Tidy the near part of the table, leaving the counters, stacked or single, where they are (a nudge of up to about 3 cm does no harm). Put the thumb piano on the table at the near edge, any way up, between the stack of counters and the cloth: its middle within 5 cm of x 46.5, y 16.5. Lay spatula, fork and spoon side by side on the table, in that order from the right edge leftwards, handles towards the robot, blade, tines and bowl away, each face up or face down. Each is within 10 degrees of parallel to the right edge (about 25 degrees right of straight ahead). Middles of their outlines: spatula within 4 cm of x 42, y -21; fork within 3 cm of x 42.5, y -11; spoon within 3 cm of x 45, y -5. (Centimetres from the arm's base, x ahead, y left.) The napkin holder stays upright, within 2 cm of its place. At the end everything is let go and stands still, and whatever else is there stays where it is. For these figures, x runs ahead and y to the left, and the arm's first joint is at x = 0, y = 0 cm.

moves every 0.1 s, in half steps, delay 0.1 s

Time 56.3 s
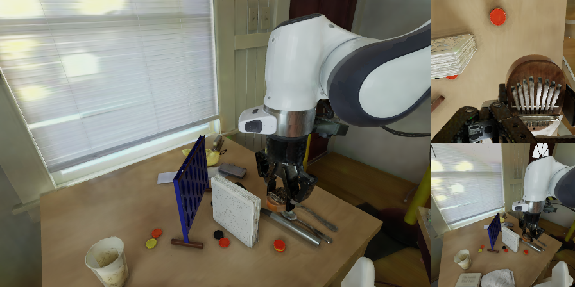C528 R528594342500600500554500416051e636481321

R500514454500496500490e501500502
R499512462e503500501
R500512468e503500501
R500510475e503500501
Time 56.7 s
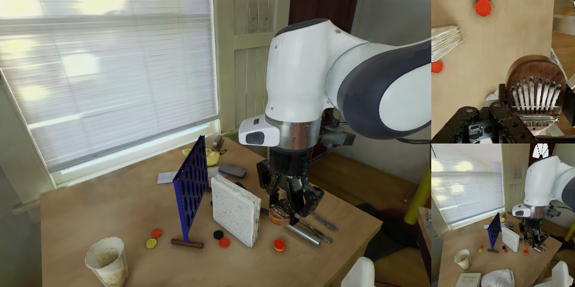C528 R528596336501600500555499416051e636481321

R501510481e503500501
R500508488e503500501
R502506495e503500501
R502504499
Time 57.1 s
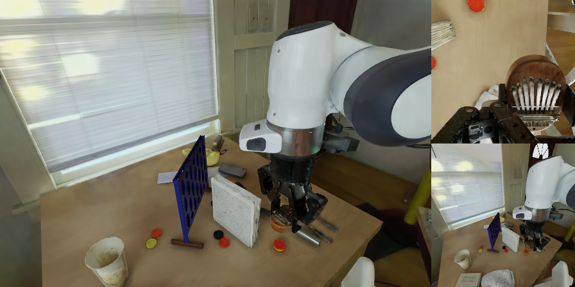C528 R528597333501600500555499417051e636481321

R501504502
hold
hold
hold
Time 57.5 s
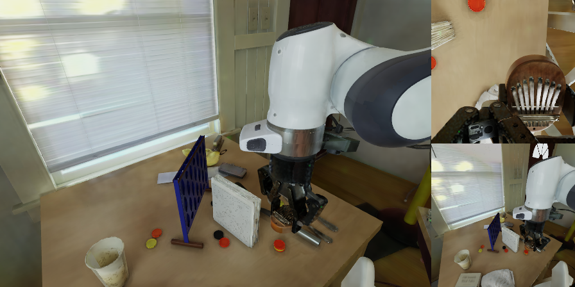C528 R528597333500600500555500416051e636481321

hold
hold
hold
hold
